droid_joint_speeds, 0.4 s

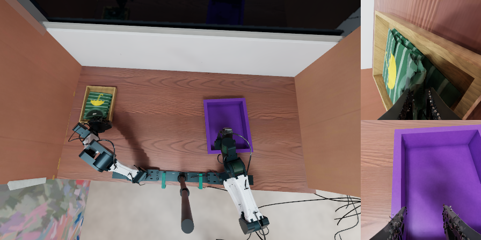R joints 18 43 39 -38 12 11, 252 -211 198, 75 2 -66, 3 -100 0, 37. L joints 54 118 64 1 41 116, 352 568 57, 80 1 -60, -58 -24 -78, 11. Camera 73 19 1164, 26 1 -97, 4 -100 0

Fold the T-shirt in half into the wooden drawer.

[0.00, 0.00, 0.00, 0.00, 0.00, 0.00, 0.61, 0.13, -0.40, -0.21, -0.20, 0.05, 0.01, 0.61]
